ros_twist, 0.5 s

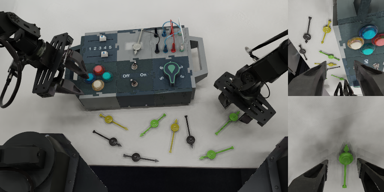R 172 -171 30, 1 1 -100, -73 -68 -2, 40. L 198 214 151, -6 -41 -91, 99 -15 0, 41. Camera -105 6 706, 44 9 -90, 3 -100 -8

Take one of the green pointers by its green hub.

right_twist: {linear: {x: 0.000, y: 0.000, z: -0.021}, angular: {x: 0.00, y: 0.00, z: 0.00}}
right_gripper: {position: 0.040}
left_twist: {linear: {x: 0.000, y: 0.000, z: 0.000}, angular: {x: 0.00, y: 0.00, z: 0.00}}
left_gripper: {position: 0.040}
